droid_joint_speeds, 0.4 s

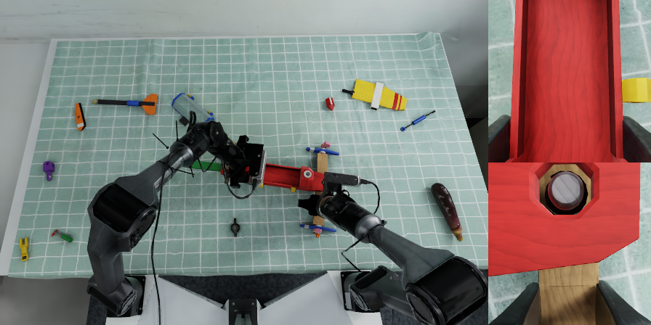R joints 29 81 -28 -22 29 57, 217 -219 31, 28 -4 -96, -16 -99 0, 30. L joints -32 116 -84 -38 55 88, 304 -31 72, -11 -48 -87, -98 18 3, 58. Camera 6 0 928, 36 -1 -93, -2 -100 0

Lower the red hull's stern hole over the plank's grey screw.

[0.00, 0.00, 0.01, -0.02, -0.01, 0.02, 0.83, 0.00, 0.02, 0.03, -0.03, -0.05, 0.04, 0.56]
